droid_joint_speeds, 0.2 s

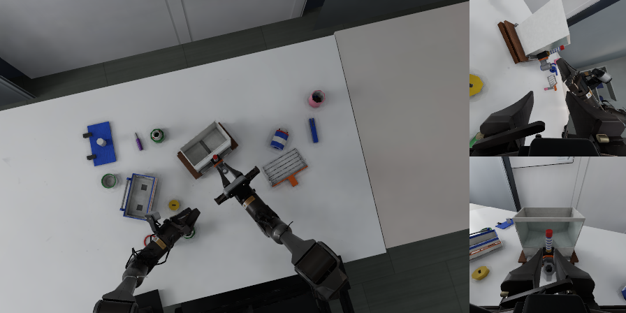R joints 37 105 -39 10 -45 -4, 406 -62 124, 86 42 -30, 44 -90 -1, 21. L joints -20 100 -23 43 -61 -84, 299 64 115, 54 -79 -29, -17 -44 88, 60. Camera 237 -64 1499, 15 -3 -99, -22 -98 0

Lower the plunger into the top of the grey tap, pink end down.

[0.28, -0.37, 0.46, 0.63, -0.01, -0.22, 0.80, 0.00, 0.00, 0.00, 0.00, 0.00, 0.00, 0.40]
